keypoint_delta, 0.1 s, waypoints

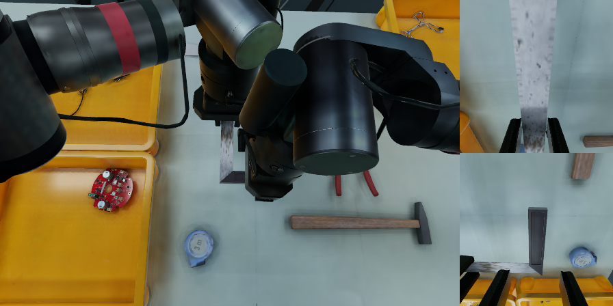R 61 464 108, -14 99 -3, -1 -4 -100, 47. L 12 522 223, 1 99 -14, 100 -1 -2, 25. Camera 612, 3 96 29, 100 -3 0

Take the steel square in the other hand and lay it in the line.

R512500500500500507500500493 L485520495475500501525500499
